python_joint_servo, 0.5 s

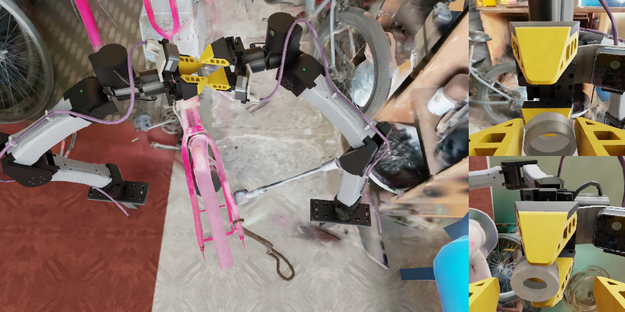R joints 53 107 122 -16 -58 -90, 175 67 684, -36 93 -1, 1 1 100, 65. L joints -57 66 86 -22 12 0, 167 81 682, 36 -93 -4, -93 -36 0, 33. Camera -264 -29 1221, 40 2 -92, 9 -100 2
right.servo_j([0.927, 1.866, 2.133, -0.282, -1.011, -1.574])
right.gripper.move(0.065)
left.servo_j([-0.993, 1.158, 1.495, -0.378, 0.204, 0.005])
left.gripper.move(0.033)

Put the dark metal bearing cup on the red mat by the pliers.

right.servo_j([0.875, 1.791, 2.002, -0.244, -1.068, -1.435])
right.gripper.move(0.066)
left.servo_j([-0.809, 1.009, 1.487, -0.540, 0.306, 0.004])
left.gripper.move(0.000)
